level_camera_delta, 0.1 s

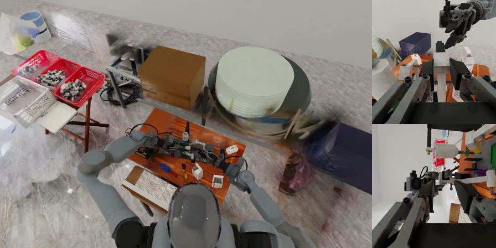R 51 1124 593, -79 9 60, 12 99 1, 34. L -15 1133 620, 97 22 -11, -12 3 -99, 24. Camera 1338, -2 82 57, 100 2 0

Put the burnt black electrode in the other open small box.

R490503509500500500499 L500500500500500500476
